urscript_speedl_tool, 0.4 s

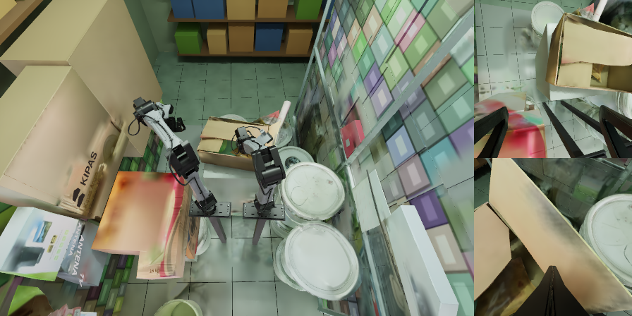R 127 1003 636, 61 66 43, 58 -1 -82, 0. L -325 840 648, 25 87 42, 97 -24 -8, 98. Camera 2060, -2 87 50, 100 2 0

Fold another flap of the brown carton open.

speedl(in_tool([-0.119, -0.181, -0.077, 0.50, 0.04, -0.41]), a=5) # right
rq_move(255) # right
speedl(in_tool([0.000, 0.000, 0.000, 0.00, 0.00, 0.00]), a=5) # left
rq_move(0) # left
